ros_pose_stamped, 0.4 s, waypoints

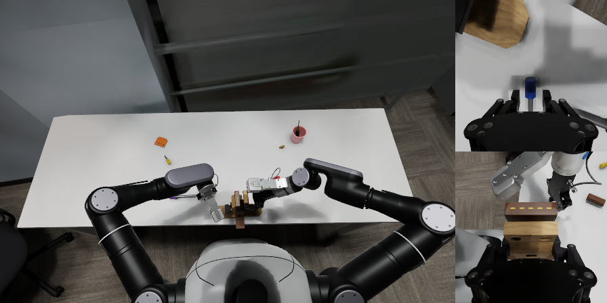R 306 -36 215, -2 71 -70, 100 3 -1, 48. L 369 129 50, 2 1 -100, -40 92 0, 27. Camera 59 29 1159, 43 0 -90, -5 -100 -2
right_pose: {position: {x: 0.3057, y: -0.0360, z: 0.2148}, orientation: {x: -0.645, y: -0.659, z: -0.268, w: 0.281}}
right_gripper: {position: 0.0479}
left_pose: {position: {x: 0.3695, y: 0.1286, z: 0.0497}, orientation: {x: -0.203, y: 0.979, z: 0.004, w: 0.012}}
left_gripper: {position: 0.0273}

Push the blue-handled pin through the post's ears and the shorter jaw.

right_pose: {position: {x: 0.3057, y: -0.0361, z: 0.2070}, orientation: {x: -0.646, y: -0.659, z: -0.266, w: 0.280}}
right_gripper: {position: 0.0045}
left_pose: {position: {x: 0.3692, y: 0.1285, z: 0.0498}, orientation: {x: -0.203, y: 0.979, z: 0.004, w: 0.011}}
left_gripper: {position: 0.0282}
